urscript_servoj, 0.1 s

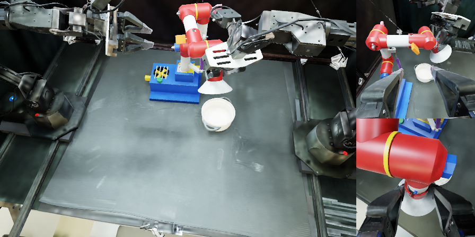R joints -1 -11 9 -15 69 65, 48 -82 272, 24 37 -90, 50 -84 -22, 41. L joints 7 -35 39 31 16 -34, 84 104 345, 26 -92 -30, -96 -28 2, 48. Camera -426 -59 777, 53 9 -84, 15 -99 -2
servoj([-0.0197, -0.1907, 0.1567, -0.2538, 1.1960, 1.1307]) # right
rq_move(87) # right
servoj([0.1291, -0.6144, 0.6832, 0.5459, 0.2725, -0.5857]) # left
rq_move(61) # left

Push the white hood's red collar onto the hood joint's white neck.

servoj([-0.0365, -0.2135, 0.1855, -0.2357, 1.1590, 1.0924]) # right
rq_move(255) # right
